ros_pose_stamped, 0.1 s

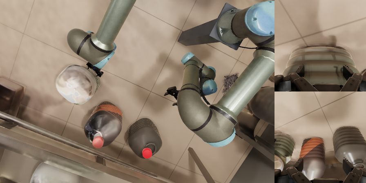R -479 -282 458, -62 30 -72, -43 -90 0, 88. L -585 291 113, -55 19 -81, -33 -94 0, 87. Camera -314 85 1531, -18 -14 -97, 43 -90 5
right_pose: {position: {x: -0.4795, y: -0.2820, z: 0.4580}, orientation: {x: -0.904, y: 0.207, z: 0.364, w: 0.084}}
right_gripper: {position: 0.0875}
left_pose: {position: {x: -0.5853, y: 0.2907, z: 0.1128}, orientation: {x: -0.938, y: 0.160, z: 0.303, w: 0.049}}
left_gripper: {position: 0.0870}

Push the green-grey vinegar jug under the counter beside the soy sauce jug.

right_pose: {position: {x: -0.4795, y: -0.2821, z: 0.4580}, orientation: {x: -0.905, y: 0.207, z: 0.363, w: 0.084}}
right_gripper: {position: 0.0876}
left_pose: {position: {x: -0.5928, y: 0.2940, z: 0.1108}, orientation: {x: -0.939, y: 0.160, z: 0.302, w: 0.049}}
left_gripper: {position: 0.0871}
